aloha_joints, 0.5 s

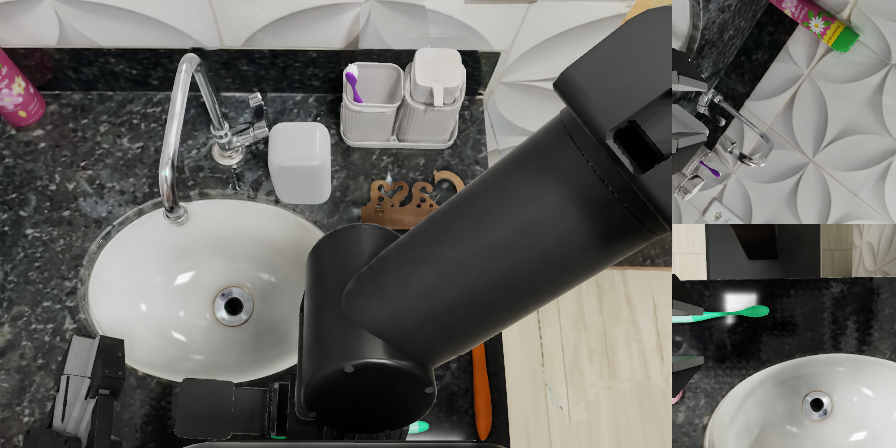R joints -121 -2 121 -132 -135 36 -31, 179 18 93, 5 9 -99, 100 -2 5, 33. L joints 76 23 -5 -143 42 -32 -4, 227 235 173, 99 -11 2, -10 -79 60, 35. Camera 157 2 757, 33 0 -94, 1 -100 0
[1.325, 0.402, -0.079, -2.488, 0.735, -0.551, -0.071, 0.33, -2.115, -0.036, 2.115, -2.310, -2.352, 0.623, -0.548, 0.31]

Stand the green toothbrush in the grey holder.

[1.325, 0.402, -0.079, -2.488, 0.735, -0.551, -0.071, 0.34, -1.888, 0.000, 1.973, -2.172, -2.385, 0.882, -0.673, 0.32]
